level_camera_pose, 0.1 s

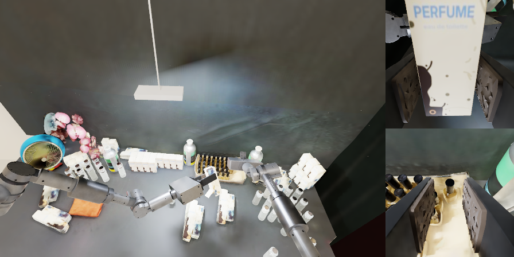R 263 780 632, 7 65 76, 100 1 -10, 23. L 84 648 438, 87 0 49, -37 66 66, 36. Base. Camera 912, 1 66 75, 100 -1 0
R566695408507565576600501490023 L521662360587500549463566566036 B500500500

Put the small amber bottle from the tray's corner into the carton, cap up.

R566699413511564576599500486023 L521662360587500549477589540033
